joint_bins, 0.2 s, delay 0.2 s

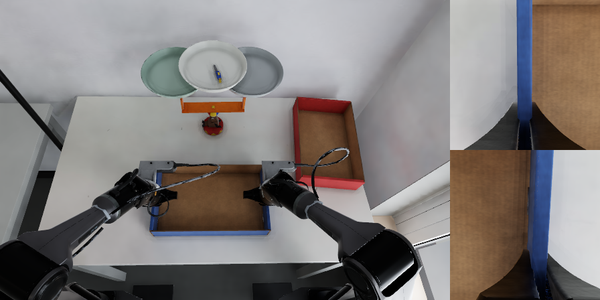R joints 31 99 -53 -10 40 38, 283 -145 36, 19 1 -98, 2 -100 -1, 9. L joints -28 87 -46 9 35 -35, 276 178 44, 25 0 -97, 2 -100 1, 9. Camera -3 1 850, 48 -3 -87, 1 -100 3

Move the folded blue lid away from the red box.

128 126 127 129 130 127 95 128 128 128 128 128 128 0
